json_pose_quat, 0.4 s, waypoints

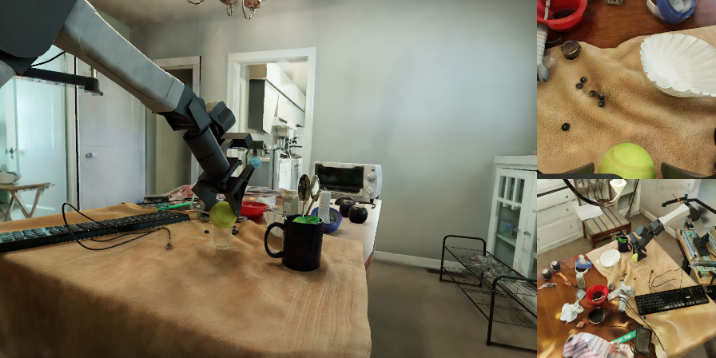R 519 144 100, 63 17 -76, 26 -97 0, 74. Camera 177 -388 235, 67 74 -9, 74 -67 5
{"arm": {"position": [0.519, 0.144, 0.100], "rotation": [0.046, -0.929, -0.123, -0.345], "gripper": 0.074}}

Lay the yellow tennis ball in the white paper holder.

{"arm": {"position": [0.521, 0.148, 0.099], "rotation": [0.047, -0.927, -0.125, -0.350]}}
